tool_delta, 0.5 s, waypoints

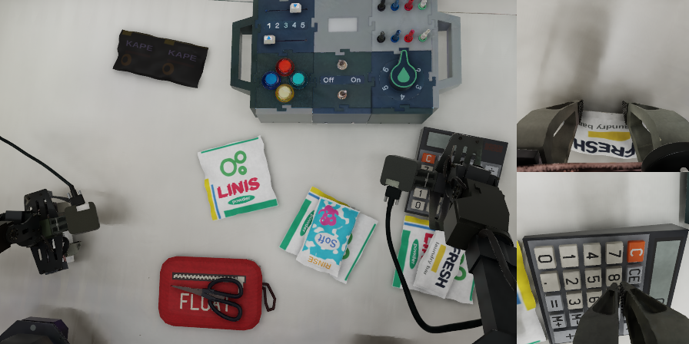R 219 800 70, 7 97 24, 22 -25 94, 0. L -477 842 -29, 0 100 -1, 25 -1 -97, 46. Camera 860, -13 99 10, 99 13 0

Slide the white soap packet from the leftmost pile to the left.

L416507502498500498500
